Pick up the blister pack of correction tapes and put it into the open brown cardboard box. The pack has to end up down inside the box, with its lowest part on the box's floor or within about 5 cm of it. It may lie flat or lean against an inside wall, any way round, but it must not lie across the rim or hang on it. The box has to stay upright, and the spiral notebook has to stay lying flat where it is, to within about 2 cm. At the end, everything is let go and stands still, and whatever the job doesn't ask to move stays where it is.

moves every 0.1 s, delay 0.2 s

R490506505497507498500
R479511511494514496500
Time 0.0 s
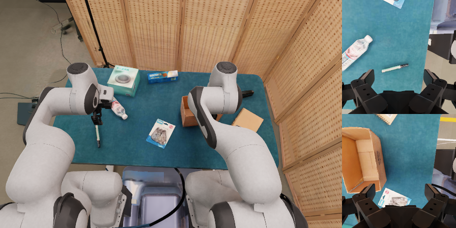C561 R551716372501600502501502400085e552633252 L423718369498600500503500400085e427633250

R469517516491520493500
R463522520489523493500
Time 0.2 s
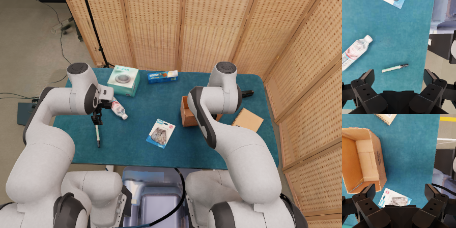C561 R550716372502600502498502400085e552633252 L423718369498600500503500400085e427633250

R462526523487524493500
R464527523486525494500
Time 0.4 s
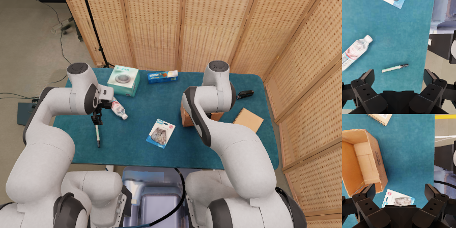C561 R546717373505600500488500401085e550631256 L423718369498600500503500400085e427633250

R466527523486526494500
R466526522486526494500
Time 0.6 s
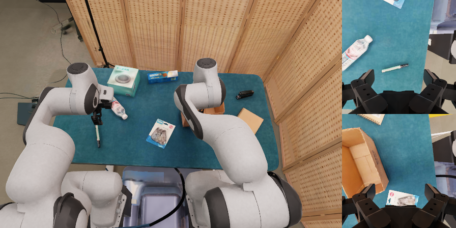C561 R540721376509599495477497403085e549629264 L423718369498600500503500400085e427633250

R466525521486526494500
R465525520486526494500
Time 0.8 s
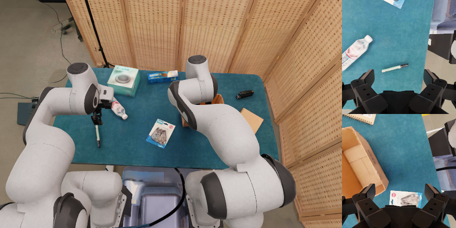C561 R535724379511599488465493407085e547626273 L423718369498600500503500400085e427633250

R465526520486526494500
R465527520486526494500
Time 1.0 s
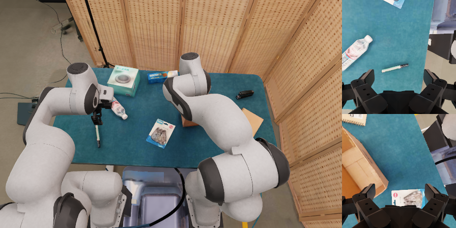C561 R530728382513597482453490413085e546625282 L423718369498600500503500400085e427633250

R465528519486526494500
R465529518486526494500
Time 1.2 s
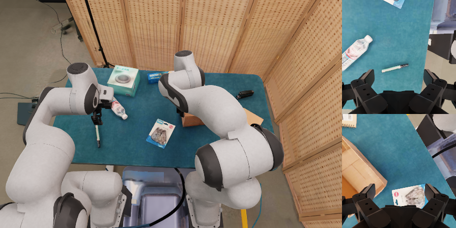C561 R526731384513596475442487420085e545625292 L423718369498600500503500400085e427633250

R465530517486526494500
R464530516487526494500
